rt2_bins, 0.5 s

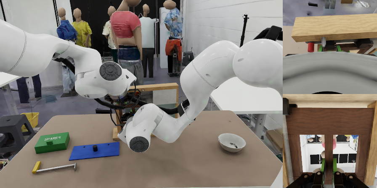R 599 27 135, 99 9 -14, -9 100 0, 17. L 571 82 213, 76 2 -65, 3 -100 0, 35. Camera -268 -27 581, 93 1 -37, -1 -100 -4

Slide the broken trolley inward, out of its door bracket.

0 128 128 128 128 128 128 255 134 111 124 128 128 128 156
